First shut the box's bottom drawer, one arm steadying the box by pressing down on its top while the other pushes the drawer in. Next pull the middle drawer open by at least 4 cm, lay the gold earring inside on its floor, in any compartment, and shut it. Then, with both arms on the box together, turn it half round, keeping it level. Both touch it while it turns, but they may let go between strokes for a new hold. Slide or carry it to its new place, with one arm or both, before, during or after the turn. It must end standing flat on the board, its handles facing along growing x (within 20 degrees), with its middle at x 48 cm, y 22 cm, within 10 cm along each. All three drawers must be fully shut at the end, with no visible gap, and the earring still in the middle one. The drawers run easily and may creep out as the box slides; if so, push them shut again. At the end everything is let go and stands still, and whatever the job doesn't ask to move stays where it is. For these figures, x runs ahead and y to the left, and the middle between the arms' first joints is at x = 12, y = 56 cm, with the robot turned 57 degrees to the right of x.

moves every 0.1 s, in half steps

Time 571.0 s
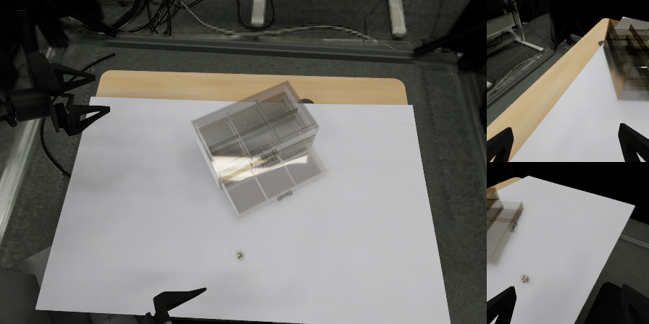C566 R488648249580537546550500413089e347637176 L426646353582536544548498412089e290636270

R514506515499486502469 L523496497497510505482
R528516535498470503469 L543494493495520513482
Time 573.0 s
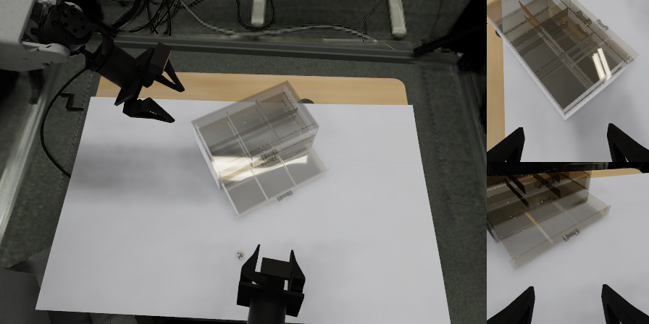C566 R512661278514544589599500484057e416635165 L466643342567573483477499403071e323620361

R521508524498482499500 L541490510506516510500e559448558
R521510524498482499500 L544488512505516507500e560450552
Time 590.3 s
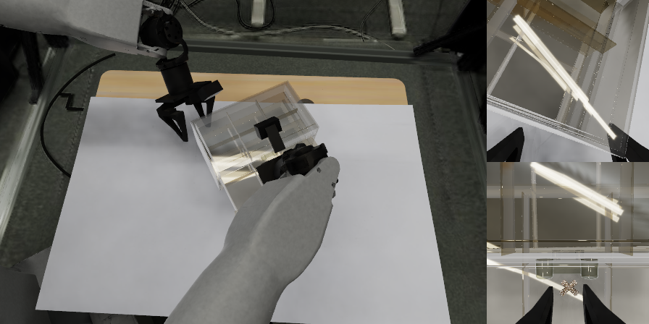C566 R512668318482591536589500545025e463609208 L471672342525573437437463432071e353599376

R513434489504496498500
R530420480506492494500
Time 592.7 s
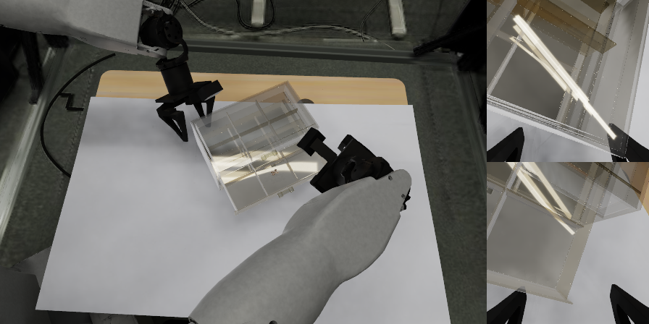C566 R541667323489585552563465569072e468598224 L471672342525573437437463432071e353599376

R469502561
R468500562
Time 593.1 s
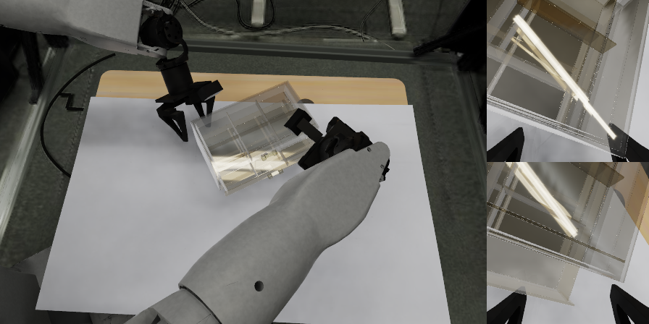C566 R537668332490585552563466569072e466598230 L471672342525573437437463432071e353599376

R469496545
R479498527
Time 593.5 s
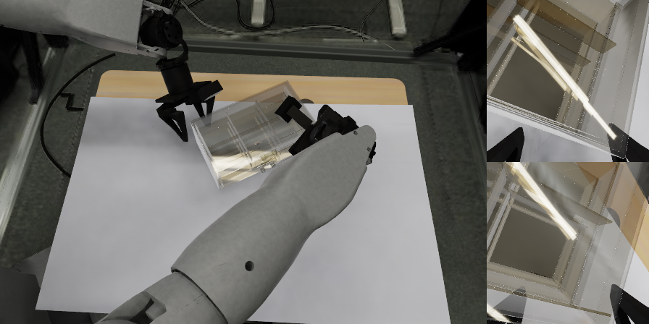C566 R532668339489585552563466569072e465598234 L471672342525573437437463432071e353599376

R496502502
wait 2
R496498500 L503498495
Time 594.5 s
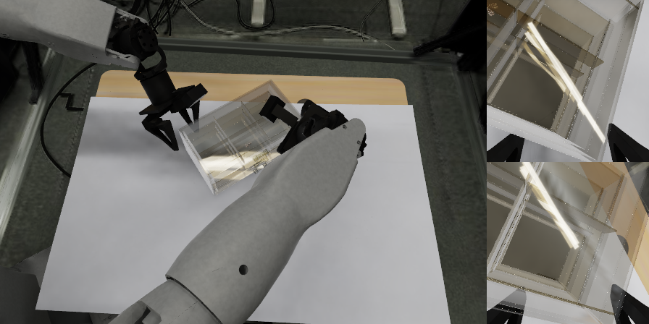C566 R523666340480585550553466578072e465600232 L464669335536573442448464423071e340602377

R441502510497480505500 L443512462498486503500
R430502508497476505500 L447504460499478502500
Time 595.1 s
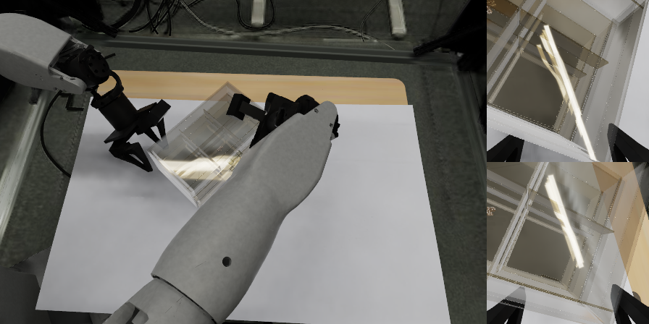C566 R505664342466585541534471589073e463602231 L450669324548573452469463412071e320606374

R426502508495474504500 L446502457499480502500
R421498509497472505500 L450498459500476500500
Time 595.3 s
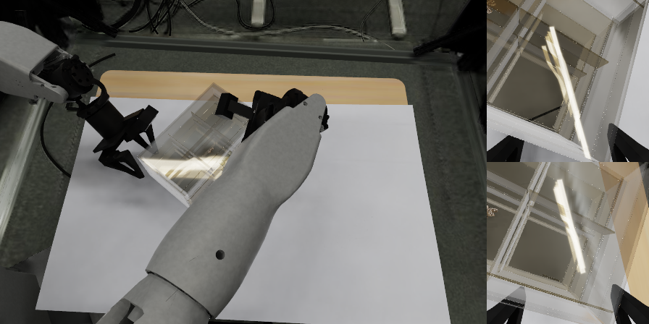C566 R498664343462585536526472592073e463602232 L446668321553574457476464410071e315606373

R424498507497474505500 L453498458497480501500
R422502507497474505500 L452502456496480502500
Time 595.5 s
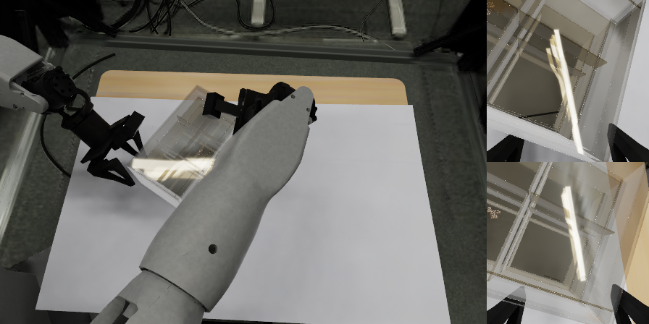C566 R492664343458585532518474595073e462603232 L441669317555574461484463408071e310608371

R419500508495472504500 L455500458497474501500
R425498505495474504500 L462494462498478499500e461504484
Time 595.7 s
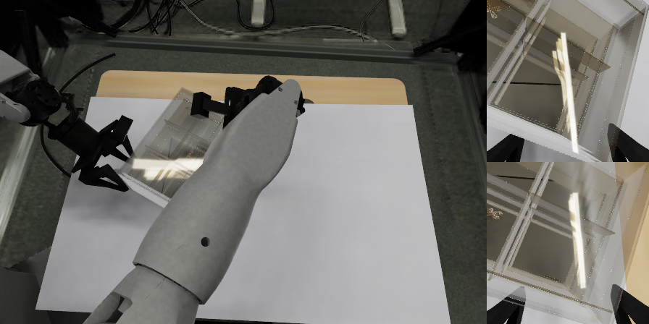C566 R487664343455585528512475596073e461603233 L439668315558573465491464407071e307609370

R422498507495472504500 L463496460497478501500e466508483
R420498506495468504500 L467494465500472500500
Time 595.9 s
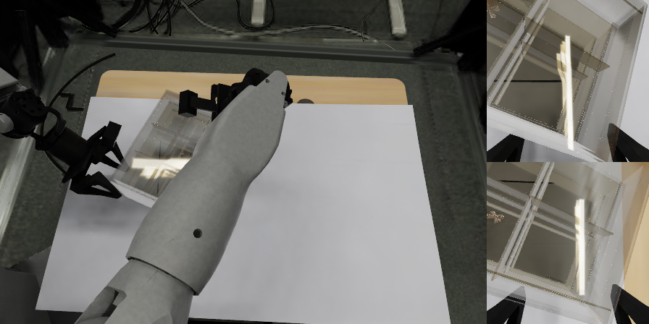C566 R478663344452585521501477597073e460604235 L435667311562574472501464407071e302609368

R430500505495472504500 L474494466498476499500
R428498509494470503500 L472496460497476501500
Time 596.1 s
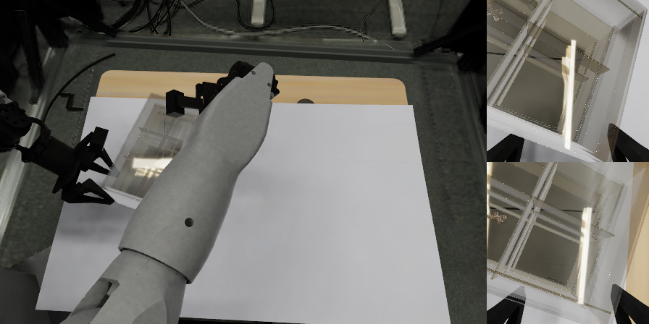C566 R471663344449585514491479597073e458604237 L431667308564574478510464407071e299611365

R425496509494466503500 L479490460498468499500
R444496509495476501500e505480524 L489490468498478499500
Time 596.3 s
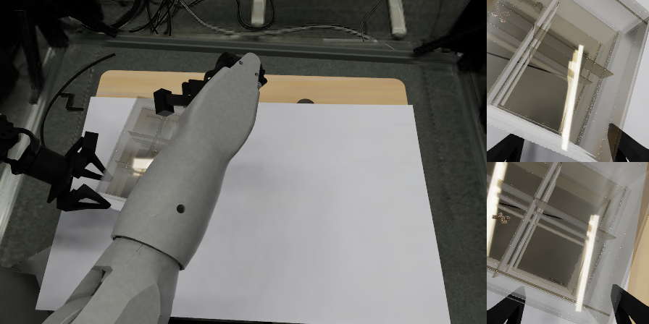C566 R465663345447585505480482596073e458603240 L429667304565574484520464409071e297613361

R446494513495474501500e509472528 L498490468497478498500
R452488511496466500500 L506484474499468497500
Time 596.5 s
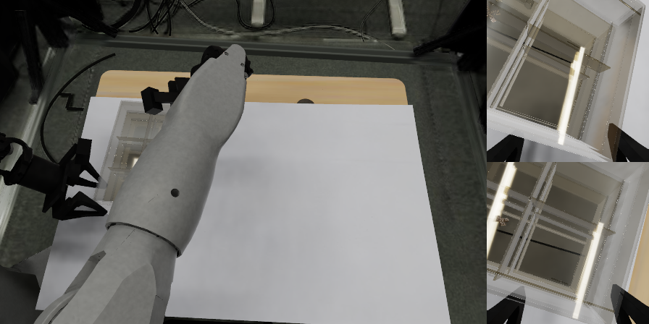C566 R460663346447585499471483594073e458601243 L428666302566574490528464411072e296617358

R457488510494466499500 L512482479499466497500
R456490511496470500500 L517480475498472496500e501554427
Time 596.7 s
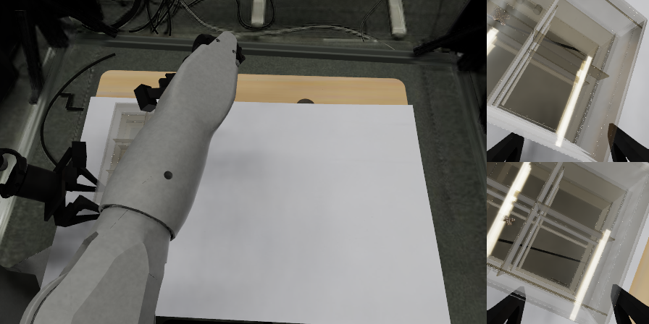C566 R456662346448585491460485590073e457599248 L429665300567574498538464415072e296621352

R485494521497486501500e504458541 L497488473499486497500e485534443
R518498529e508448546 L482492468
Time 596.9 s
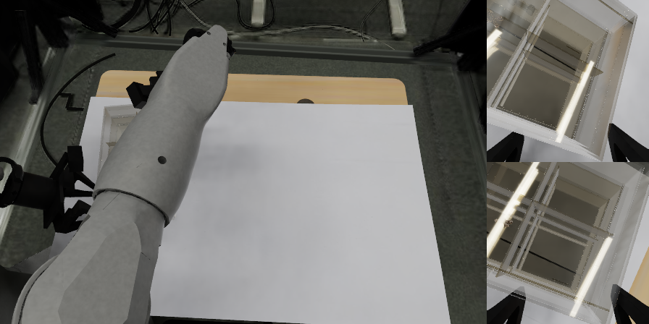C566 R453663347447584487456486589073e456596251 L429664297568574501541463417072e295624347

R557502510498518499500 L458506492500516496500
R575502491497534501500 L444522528505530499500
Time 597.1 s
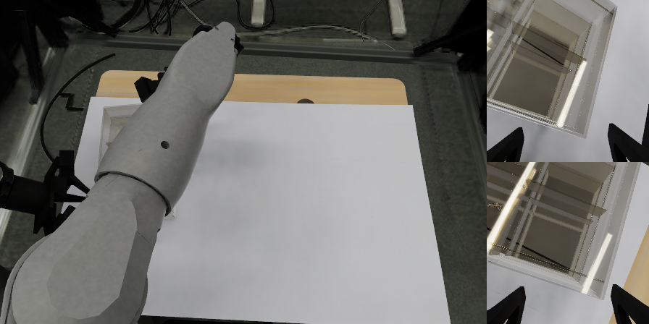C566 R458662350446584491462485591073e457593253 L426663295570571495534460415072e292622349

R553510478495524501500 L453524540509522501500
R552522459492524502500e531490463 L455524550511526502500e460436553
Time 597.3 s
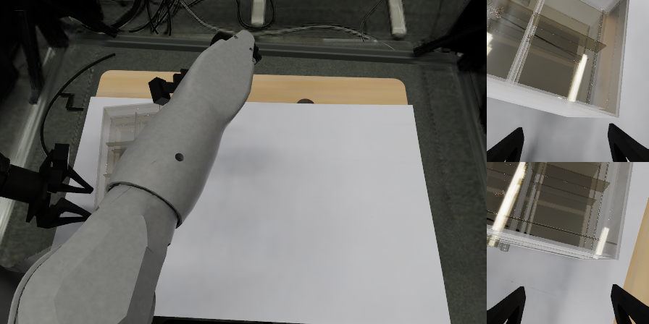C566 R463662348445584495469486594073e459593251 L422665299570572493529463412072e289616354

R547524456494532503500e538494448 L456524548508534498500e461428554
R544512445494538503500 L459524566508536498500
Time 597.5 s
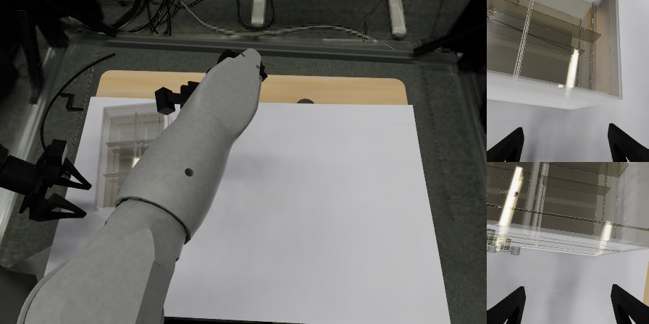C566 R466666343444583499483489598073e463593245 L418666302570569482513462408072e285608360

R544502433494540503500 L462524584512536500500
R531506419493538505500 L478514594514536496500
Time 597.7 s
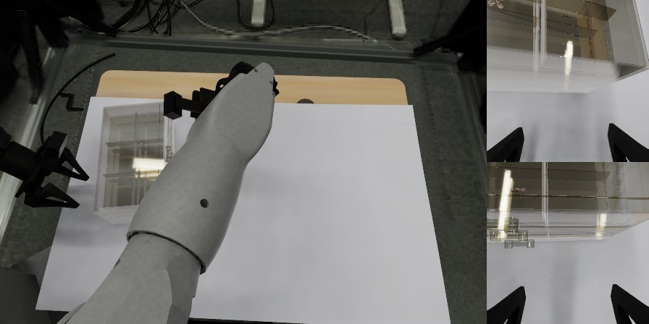C566 R470665338443582506497491600073e467593235 L414668309567569474500464407072e283600367

R518512413494538506500 L491506594512536495500
R508512442495522504500 L495506564508520498500
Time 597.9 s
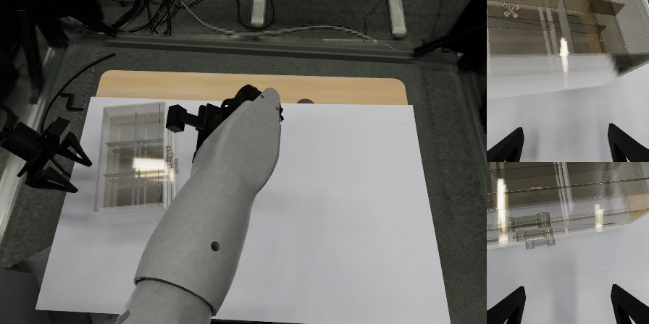C566 R472667330443581510508493599073e470595225 L414668317565569469489468406072e284593372

R509510441495524504500 L496506562508520498500
R507500441497532505500 L490508561505532496500
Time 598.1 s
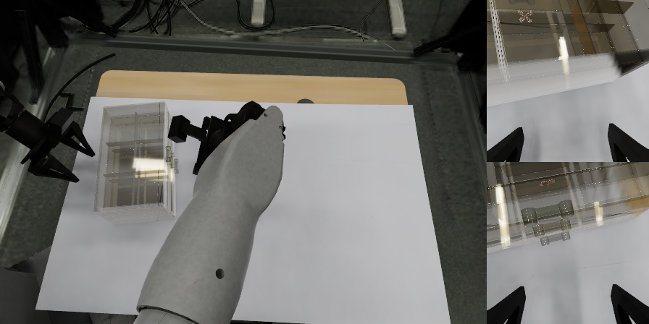C566 R471667326443581515517494598073e471596218 L413668320563568462479468408072e284589375

R503496455500522504500 L491506551506522497500
R517510436495524504500 L496510574511518497500
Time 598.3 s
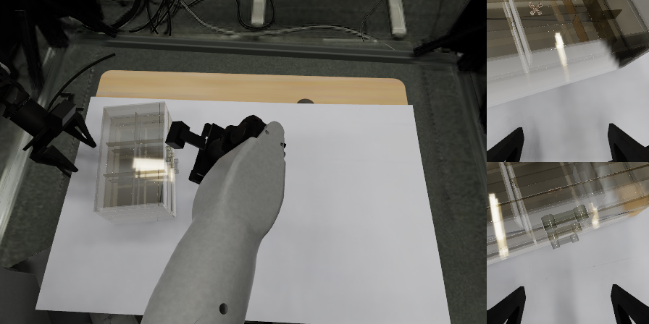C566 R473666321443580519526495596073e472596210 L412669327560568459471471409072e284586377

R517510431494532506500 L493504568506530494500
R502504450497520505500 L499500553506520494500
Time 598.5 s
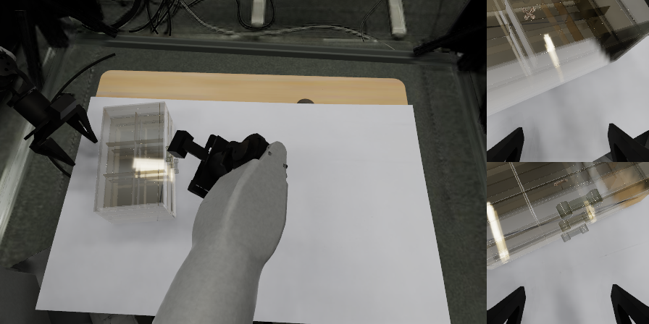C566 R473667316443579524535497594073e473597203 L412669331558567453461473412072e285584378

R507508444495524504500 L501508566507520495500
R505504440496534507500 L499506562503532495500
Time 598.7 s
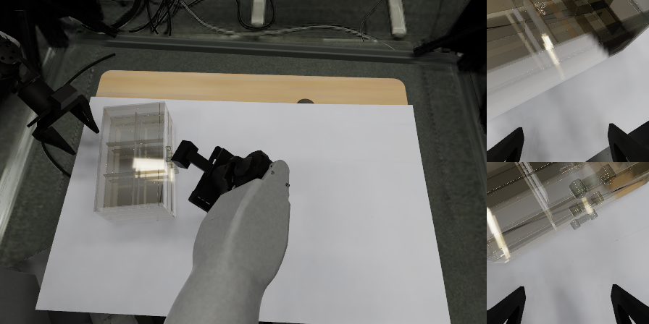C566 R474667312445579528544499590073e472597196 L410669336554566448452473416072e286582380

R491500432497536510500 L506510573506536494500
R496514419493538508500 L519506578508534491500
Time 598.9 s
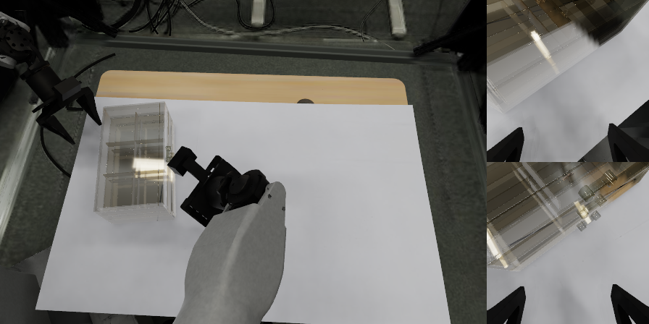C566 R473666306447577535556501583073e471598186 L410670344548566442440476423072e289583381

R489514424495540509500 L528502567504534489500e536534498
R477510429497538510500 L527504560503534490500e542542495
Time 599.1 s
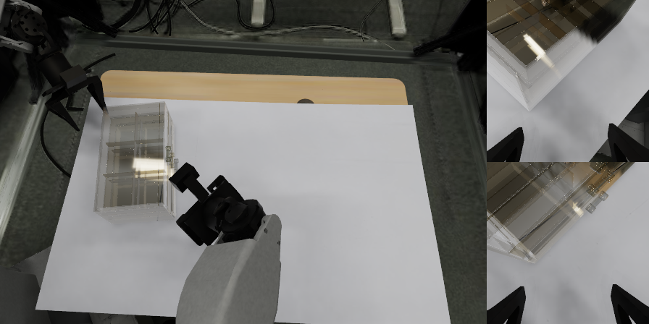C566 R473668299451576542568504573073e469598176 L412670350542566437430480432072e292585381

R474506434497536510500 L530510552501534491500
R475508436497536510500 L531510550501534491500
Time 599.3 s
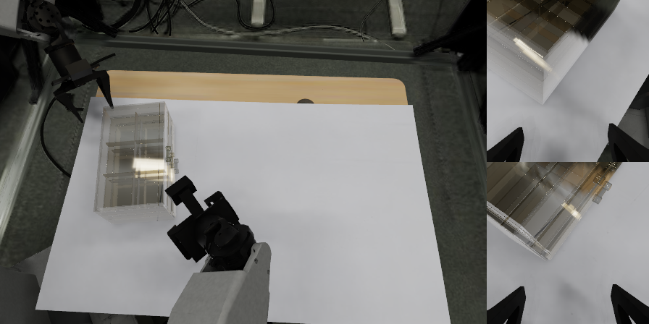C566 R470668294455575548577506564073e466598167 L414671355535564432421481442072e297589380

R468508444497538510500 L543504549502534489500
R461510447496538511500e451512418 L548504544501534491500
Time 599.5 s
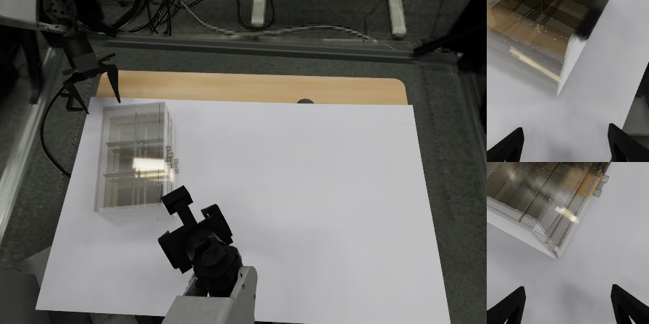C566 R468668290459574554585509552073e462599159 L416672360527564428413484453072e304593380

R450510455497536512500e447516427 L555504532501534491500
R443512462498540511500 L561504522499534490500
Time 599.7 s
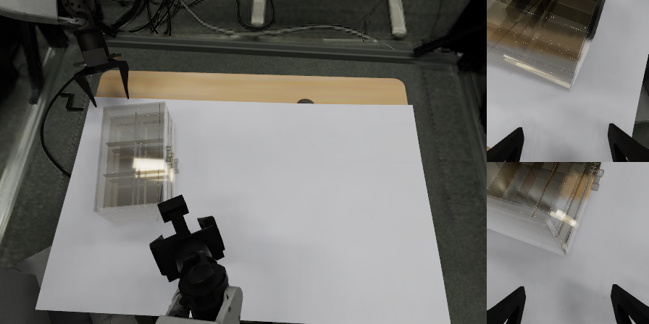C566 R465667287466573559591510540073e458600153 L420672364519563425407486465072e313597380

R426512473499538513500 L570504511499534490500
R417514479499536513500 L576504505499534490500
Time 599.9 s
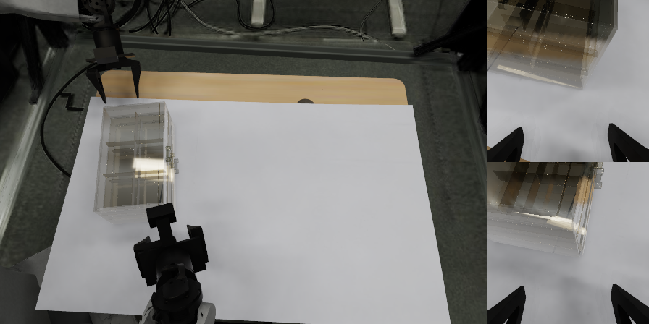C566 R459668285472572564595514526073e453602147 L426673365511562423403489477072e323601378

R422514487499534513500 L581502496497534489500
R447506492499520509500 L557500494498520492500
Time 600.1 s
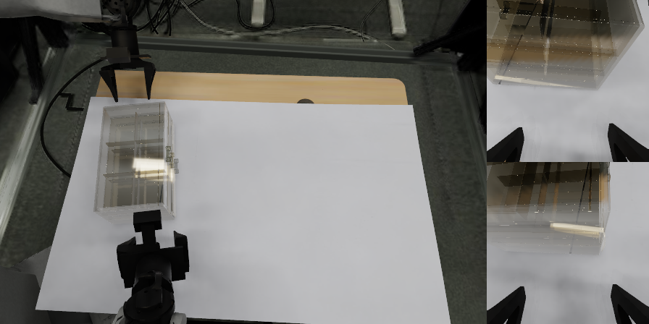C566 R453669284476571566597517517073e449603144 L431673366506561421401491486072e331604377

R445504495500522507500 L557502494499520495500
R442502501502532508500 L554508499499530495500
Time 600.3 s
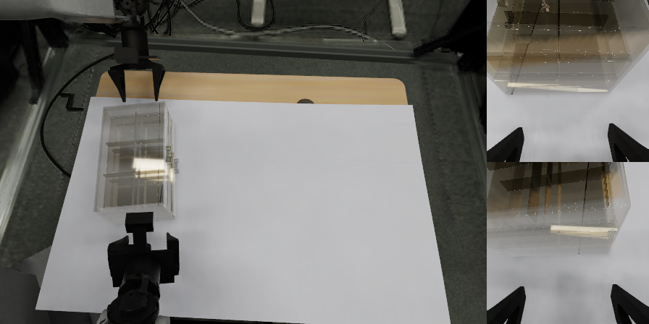C566 R450669285483570569598518506073e445606142 L436674366499561421400493496072e340605375

R421506500502534513500e426542475 L568512503497532494500e626492479
R426512496500520512500e442534484 L564498489497520494500e593482492
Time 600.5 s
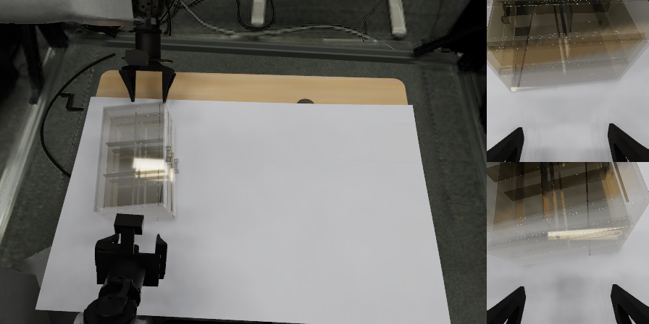C566 R443669284487569571598521497073e439609140 L441676365492560420400495506072e350605373

R440514507501520510500e445538495 L555496486499518495500e579482491
R459512515503522506500 L547498488500518493500
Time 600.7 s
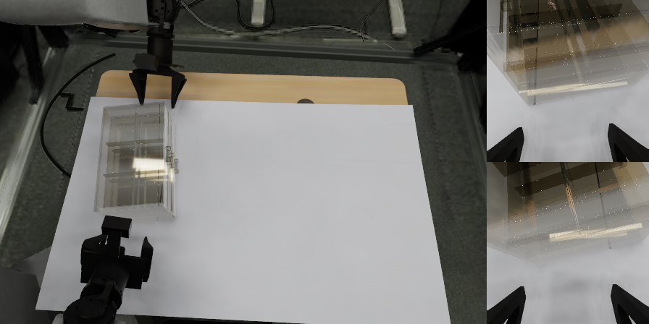C566 R439671285492569572597523489073e434612140 L446675363488560421401497513072e358603372

R466510519503520506500 L535504488499516495500
R463508515503512506500 L526506483498512496500
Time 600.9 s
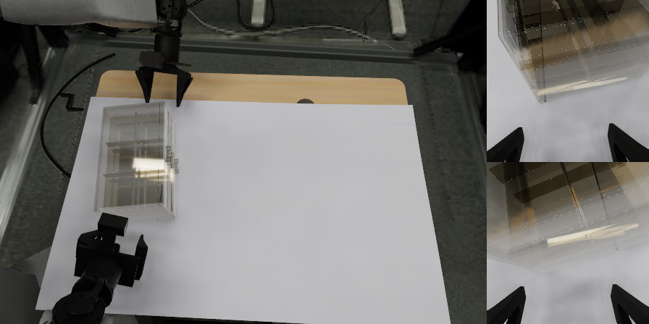C566 R435672287495568573595525483073e430615140 L449675363485560421402499518072e363603370

R476508514501508505500 L519510476498508499500e534486497
R490508513501508503500 L514506480500506500500e524484503
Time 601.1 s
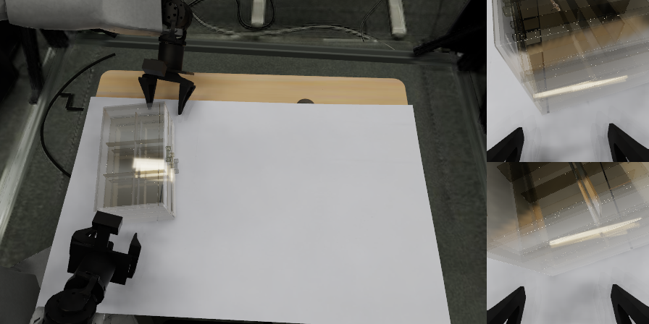C566 R433673288496568573595526481073e428617141 L449678359482559421402499521072e365602370

R496506514502506501500 L510502492
R495506513502506501500 L513498494499502497500
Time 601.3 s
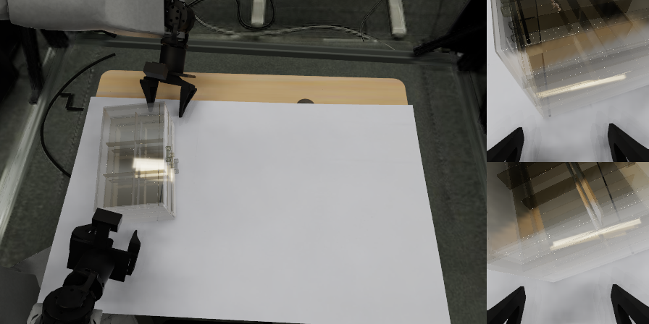C566 R433672289497567574594527480073e427618142 L450678359481559421403499522072e366601370

R494510510501506503500 L509504489499504497500
R493510512 L507506483498506499500e517486503
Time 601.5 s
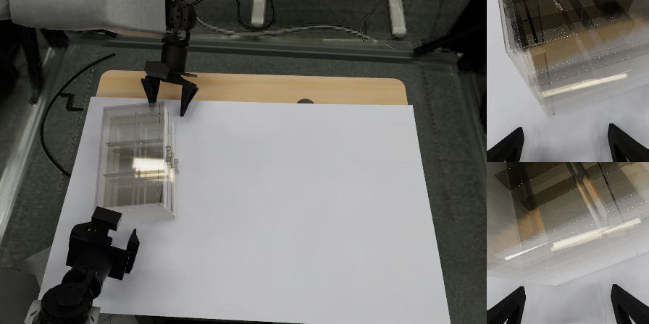C566 R432673291498567574594527478073e426620143 L451678358481559421403500523072e368601369

R497508510502504501500 L507506483e518482506
R500504504 L506500497
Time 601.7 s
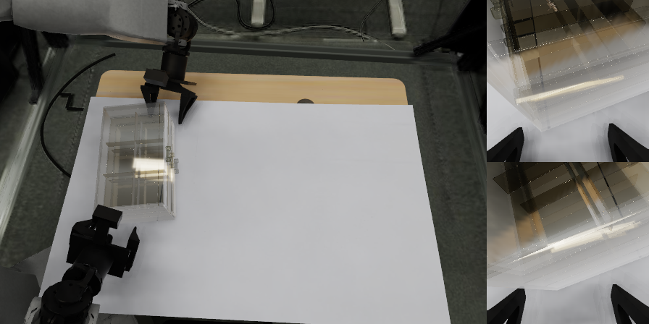C566 R432674292499566575593528477073e425621144 L450680356479558421403499526072e369600370

L513490505
L505494503
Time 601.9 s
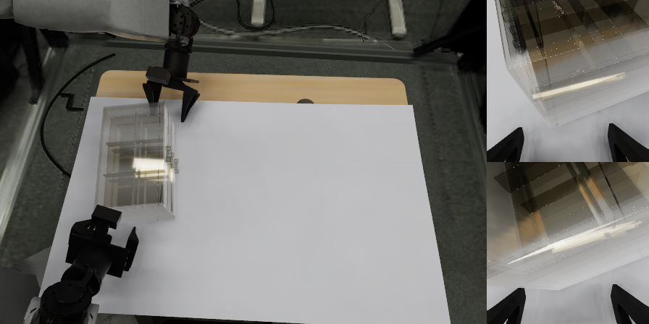C566 R431674292499566575593528477073e425621144 L451678356479559422403500525072e370599370

hold
hold
